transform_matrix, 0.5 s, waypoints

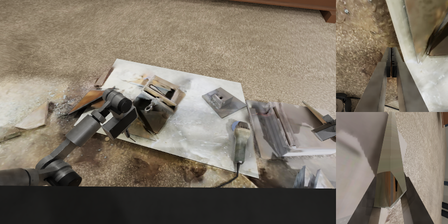R 582 -793 183, 54 -53 -65, 18 -69 70, 9. L 535 217 133, 0 -1 -100, 81 -59 0, 2. Base. Camera 148 -1 874, 59 1 -81, 1 -100 -1
right matrix: 0.823 0.176 0.540 0.582 0.495 -0.689 -0.530 -0.793 0.278 0.703 -0.654 0.183; gripper: 0.009
left matrix: 0.591 0.807 -0.005 0.535 0.807 -0.591 -0.005 0.217 -0.007 -0.001 -1.000 0.133; gripper: 0.002
base: 0.000 0.000 0.000

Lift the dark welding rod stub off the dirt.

right matrix: 0.795 0.312 0.521 0.578 0.600 -0.535 -0.595 -0.777 0.093 0.785 -0.613 0.169; gripper: 0.054
left matrix: 0.592 0.806 -0.004 0.535 0.806 -0.592 -0.006 0.217 -0.007 0.000 -1.000 0.133; gripper: 0.000
